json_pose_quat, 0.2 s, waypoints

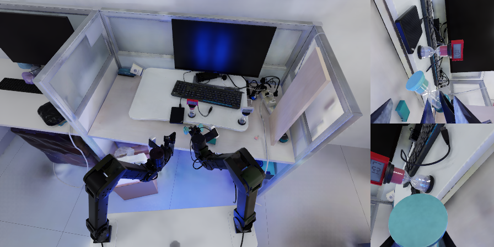R 454 -139 117, 95 1 -33, -29 -44 -85, 35. L 403 -16 127, 89 -42 -18, 13 -15 98, 65. Camera -103 -49 989, 57 -3 -82, -6 -100 0
{"right": {"position": [0.454, -0.139, 0.117], "rotation": [0.309, -0.692, 0.428, -0.492], "gripper": 0.035}, "left": {"position": [0.403, -0.016, 0.127], "rotation": [0.529, 0.665, 0.383, 0.363], "gripper": 0.065}}

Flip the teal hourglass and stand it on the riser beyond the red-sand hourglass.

{"right": {"position": [0.458, -0.117, 0.117], "rotation": [0.391, -0.646, 0.464, -0.463], "gripper": 0.019}, "left": {"position": [0.403, -0.016, 0.128], "gripper": 0.064}}
